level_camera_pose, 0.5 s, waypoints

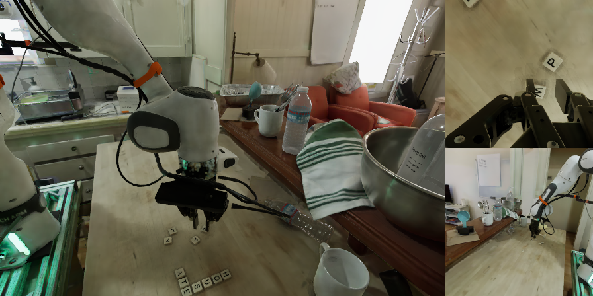R -41 438 410, 2 100 1, -98 2 21, 29. Camera 477, 1 46 89, 100 -3 0
R490609352502600501402502521029

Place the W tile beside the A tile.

R491615356500600500407500538030
